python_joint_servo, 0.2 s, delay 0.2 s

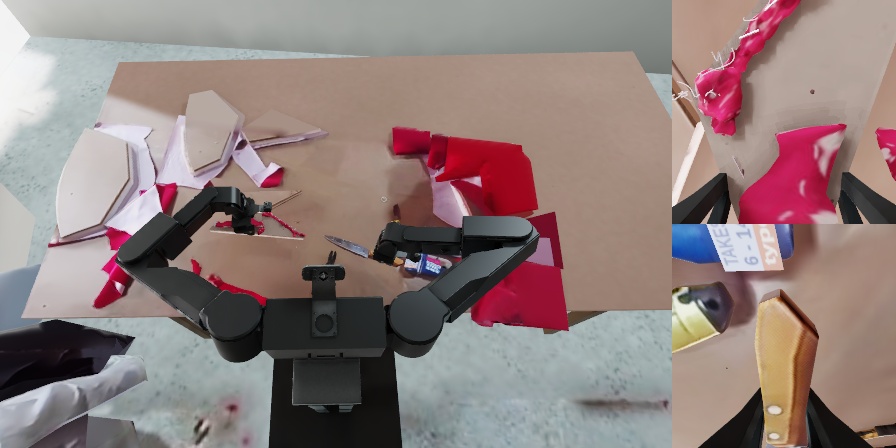R joints -82 54 106 -131 106 11 -71, 283 -175 59, 4 9 -100, -93 36 0, 27. L joints 71 -55 -81 89 72 -51 -70, 418 268 56, 1 -17 -99, -100 -9 1, 68. Camera -193 -36 1201, 47 1 -88, -1 -100 -2
right.servo_j([-1.434, 0.935, 1.845, -2.280, 1.850, 0.184, -1.236])
right.gripper.move(0.027)
left.servo_j([1.239, -0.958, -1.408, 1.553, 1.250, -0.883, -1.228])
left.gripper.move(0.068)

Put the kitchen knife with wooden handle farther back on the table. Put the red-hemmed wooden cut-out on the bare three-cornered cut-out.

right.servo_j([-1.442, 0.893, 1.827, -2.231, 1.804, 0.253, -1.240])
right.gripper.move(0.000)
left.servo_j([1.249, -0.935, -1.406, 1.499, 1.247, -0.915, -1.222])
left.gripper.move(0.028)
